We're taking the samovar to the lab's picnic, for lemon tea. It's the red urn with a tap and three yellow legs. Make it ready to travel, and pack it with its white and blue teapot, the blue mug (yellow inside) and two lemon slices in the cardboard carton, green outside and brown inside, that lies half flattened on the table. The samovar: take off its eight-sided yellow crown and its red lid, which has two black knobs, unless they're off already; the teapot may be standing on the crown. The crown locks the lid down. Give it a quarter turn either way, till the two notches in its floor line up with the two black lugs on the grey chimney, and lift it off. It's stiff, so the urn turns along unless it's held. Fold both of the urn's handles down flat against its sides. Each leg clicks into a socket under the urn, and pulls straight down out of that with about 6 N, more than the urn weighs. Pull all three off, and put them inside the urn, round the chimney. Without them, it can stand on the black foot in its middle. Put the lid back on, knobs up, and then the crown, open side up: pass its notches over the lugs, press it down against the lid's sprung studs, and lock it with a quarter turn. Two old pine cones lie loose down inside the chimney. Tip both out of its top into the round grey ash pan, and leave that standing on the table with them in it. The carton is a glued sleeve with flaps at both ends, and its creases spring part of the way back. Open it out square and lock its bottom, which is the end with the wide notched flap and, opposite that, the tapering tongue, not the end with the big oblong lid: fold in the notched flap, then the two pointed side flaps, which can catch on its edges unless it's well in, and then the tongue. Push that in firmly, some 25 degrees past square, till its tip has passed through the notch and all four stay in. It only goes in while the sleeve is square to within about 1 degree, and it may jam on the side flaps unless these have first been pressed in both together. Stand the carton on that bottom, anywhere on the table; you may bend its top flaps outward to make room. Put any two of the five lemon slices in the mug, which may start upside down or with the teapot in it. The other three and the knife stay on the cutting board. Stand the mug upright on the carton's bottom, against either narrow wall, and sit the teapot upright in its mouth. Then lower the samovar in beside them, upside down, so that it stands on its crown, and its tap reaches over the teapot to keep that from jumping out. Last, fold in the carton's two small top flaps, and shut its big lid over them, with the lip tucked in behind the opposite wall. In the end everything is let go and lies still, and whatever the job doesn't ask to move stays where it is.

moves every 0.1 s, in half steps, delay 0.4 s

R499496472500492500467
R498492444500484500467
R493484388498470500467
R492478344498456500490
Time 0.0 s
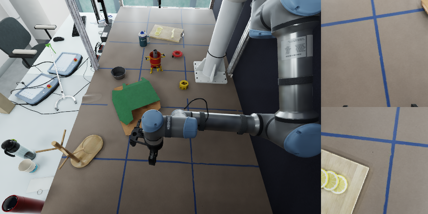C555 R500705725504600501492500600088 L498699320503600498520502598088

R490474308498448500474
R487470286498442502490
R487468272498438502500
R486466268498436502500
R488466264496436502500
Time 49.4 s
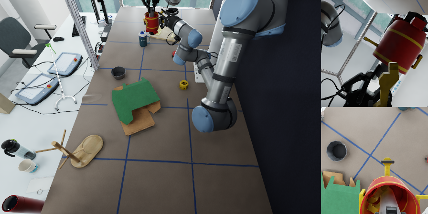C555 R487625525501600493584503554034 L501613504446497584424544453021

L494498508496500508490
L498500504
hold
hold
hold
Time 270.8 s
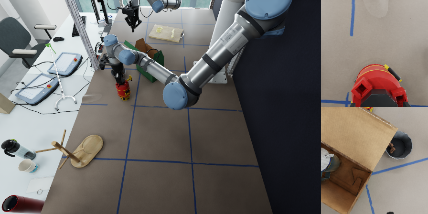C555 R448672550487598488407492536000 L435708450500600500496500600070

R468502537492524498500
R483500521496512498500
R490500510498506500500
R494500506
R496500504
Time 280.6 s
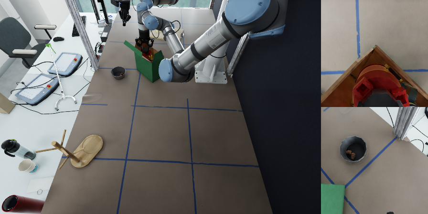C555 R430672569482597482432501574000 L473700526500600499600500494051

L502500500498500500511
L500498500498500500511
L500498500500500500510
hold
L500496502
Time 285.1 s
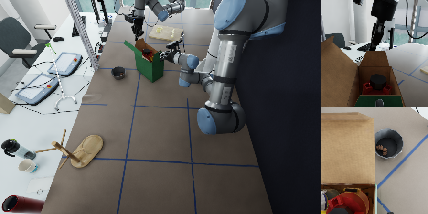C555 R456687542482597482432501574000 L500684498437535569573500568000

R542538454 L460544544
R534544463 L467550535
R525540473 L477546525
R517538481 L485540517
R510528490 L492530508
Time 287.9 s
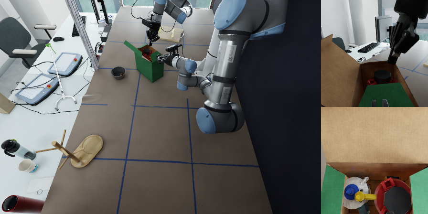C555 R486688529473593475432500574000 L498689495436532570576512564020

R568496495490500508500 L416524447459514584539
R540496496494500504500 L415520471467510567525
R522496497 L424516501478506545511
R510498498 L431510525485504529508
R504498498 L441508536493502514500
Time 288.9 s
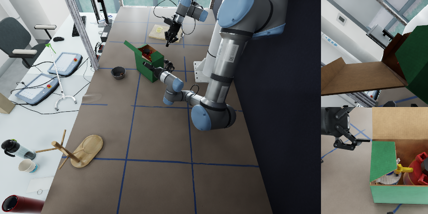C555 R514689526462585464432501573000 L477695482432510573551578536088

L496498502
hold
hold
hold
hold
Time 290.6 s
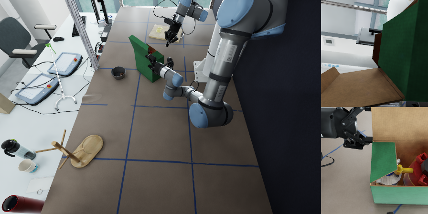C555 R514688526462585464432501573000 L478692491432509573511599497088

L533514535427510579500
L527514529439508567500
L521514521454506550500
L517514515464504538500
L510512510477504525500
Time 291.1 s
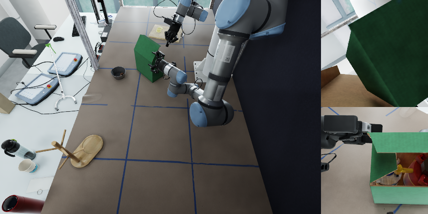C555 R514688526462585464432501573000 L484692497432509573463581455088

L508508508485502515500
L506506504492502508500
L504504504
L504504502
L502504502
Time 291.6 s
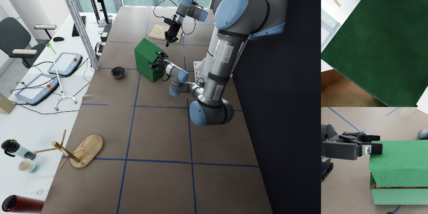C555 R514688526462585464432501573000 L487694500432509573443556440088

L502504502
hold
hold
hold
hold
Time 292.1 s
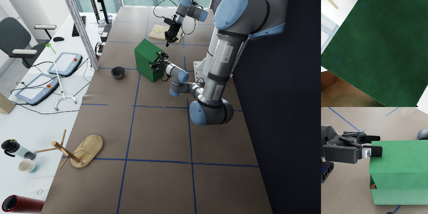C555 R514688526462585464432501573000 L487694500433509573441553439088

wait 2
R488510491
R475520481500496502500
R461530470
R450534460
R452530460
R456526462
R463520468 L500500500496500502500
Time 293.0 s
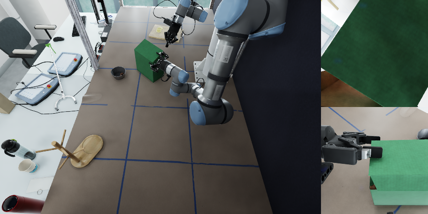C555 R513690526462585464432501573000 L487694500433509573441553439088

R469514471 L502500500494500506500
R477510479 L502500500494500506500
R483502485 L502500502496500504500
R488498491 L502502502
R492496494 L504504502
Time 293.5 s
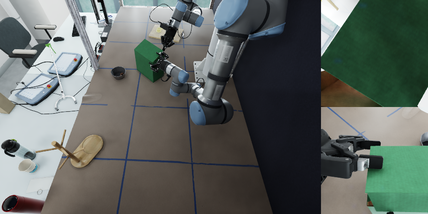C555 R507695520462585463431500572000 L487694500433509573441553439088

R494494496 L504504502
R496494496 L504504502
R496494496 L504504502
R496494496 L504504502
R502492502 L504504502
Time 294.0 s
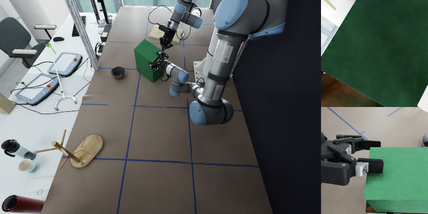C555 R505696519462585464431500572000 L487694500432509573440550438088

R508492510498498500500 L504504502
R515490515 L504504502
R521490521 L504504502
R521488519 L502502502
R521486517
R514488511
R508490508
R506494504
R504496502
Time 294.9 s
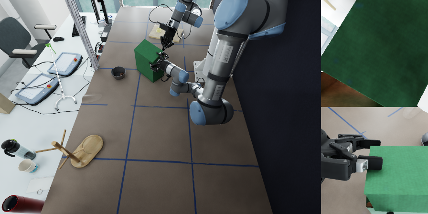C555 R507695521463585463430501572000 L487694500432509573440550438088

hold
hold
hold
hold
hold
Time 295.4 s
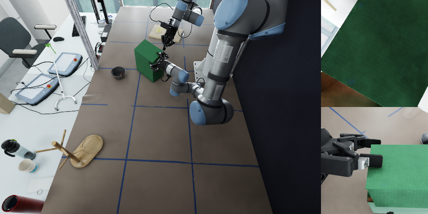C555 R508693522463585463430501572000 L487694500432509573440550438088

R492502494 L500500500498500502500
R487504487 L500502500496500504500
R481506481
R477504477
R475506477
R475508479
R481506485
R486504489
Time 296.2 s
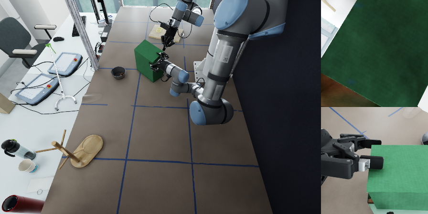C555 R508694521463585463430501572000 L487695500432509573439549438088

R490500492
R494498496
R496498498
R496496498
R496496498
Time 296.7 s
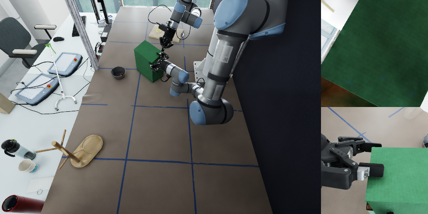C555 R505695518463585463430501572000 L487695500432509573439548437088

R496496498
R494496496
R492496494
R490496492
R490496492
R490494492
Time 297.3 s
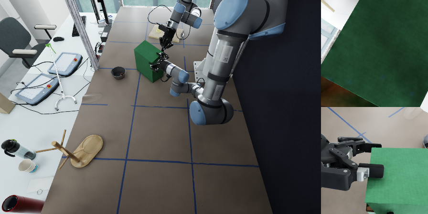C555 R505695518463585463430501572000 L487695500432509573439548437088

R492494494
R494494496
R494494496
R494496498
R496496498
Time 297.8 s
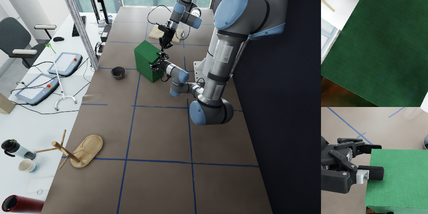C555 R504695517463585463430501572000 L487695500432509573439548437088

R496496498
R496496498
R496496498 L500500502498500502500
R494498498 L502500502496500504500
R496500498 L502502502494502506500
R496502498 L502502504492502508500
L502504504490502508500
R498502500 L504506504490502510500
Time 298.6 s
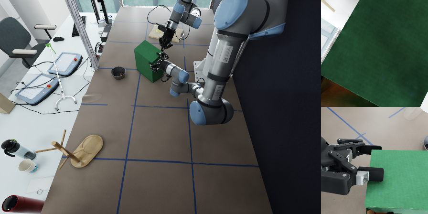C555 R504695517463585463430501572000 L487695500432509573439548437088

R502500504 L504508504489502512500
R504498506 L504510504487502513500
R513492513 L504512504485502515500
R521484521 L504512504483502517500
R531474531 L504512504483502517500
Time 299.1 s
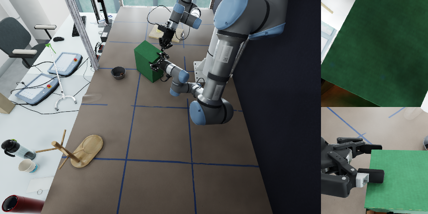C555 R504696517463585463430501572000 L488695501432509573437544436088

R540466538 L502512504483502517500
R544462542 L502510502485500515500
R546460542 L502510502487500515500
R540468536 L500508500488500510500
R531476529 L500508500492500508500
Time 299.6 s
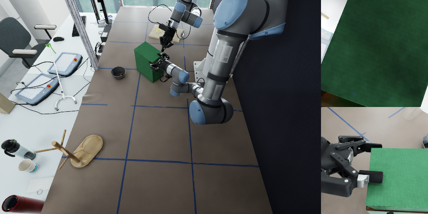C555 R506694519463585463430501572000 L488696501433509573433534434088

R521484519 L500506500494500506500
R512490511 L500506498
R506494508 L500504498
R504498504 L500504498
hold
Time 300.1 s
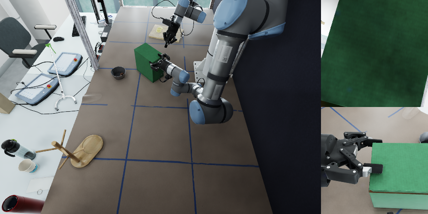C555 R512689525463585463430501572000 L489696502433509573431526433088

hold
hold
hold
hold
hold
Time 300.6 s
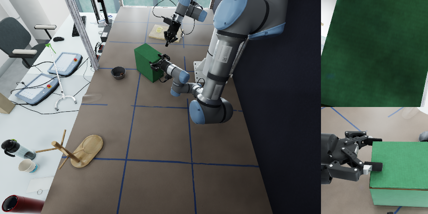C555 R513688526463585463430501572000 L489697502432509573430524433088

R506482508500500502540 L496496494506500492500
R515464515500500502540 L494492488513498483500
R529428531500500502540 L522472459513498485500
R544400544500500500540 L551454434511498488500
R548390548502500500540 L580438411508500494500
R550390550502500500540 L602430396506500496500
R540410540500500500540 L602432398
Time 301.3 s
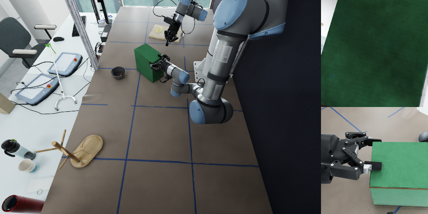C555 R514686527462585463430501572004 L489697501432510573431527433088

R531428531500500500540 L596434404
R521452519500500500540 L577446425
R512470511500500500535 L558456442
R506484506500500500520 L536470462
R504490502500500500509 L521480479
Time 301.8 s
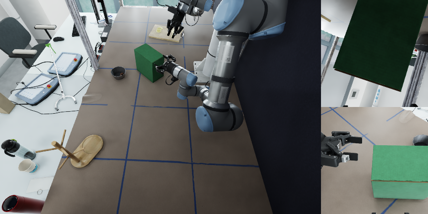C555 R521672533462585463430500572048 L500690488432510573433532433088

R502494500500500500507 L512486490
L506490496
L504492498
L502494500
L502494500
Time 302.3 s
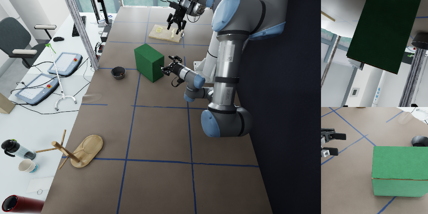C555 R523667535462585463430500572086 L508685480432510573433532433088

hold
hold
hold
hold
hold
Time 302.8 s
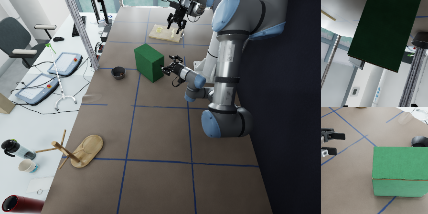C555 R523667535462585463430500572088 L508684479432509573433533434088

hold
hold
hold
hold
hold
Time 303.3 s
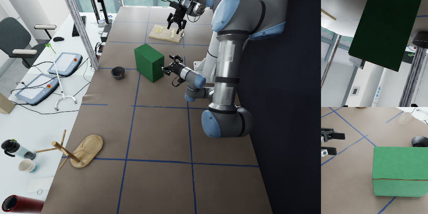C555 R523667535462585463430500572088 L509683479432509573433533434088

hold
hold
hold
hold
hold
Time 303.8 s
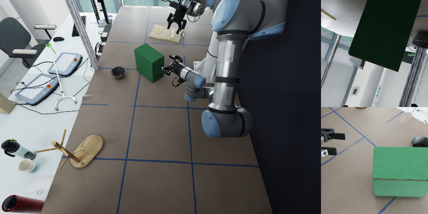C555 R523667535462585463430500572088 L509683479432509573433533434088

hold
hold
hold
hold
hold
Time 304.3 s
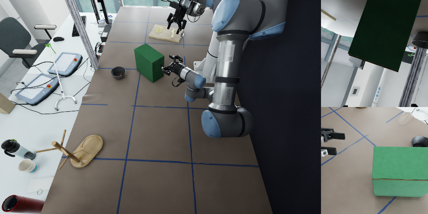C555 R523667535462585463430500572088 L509683479432509573433533434088

done
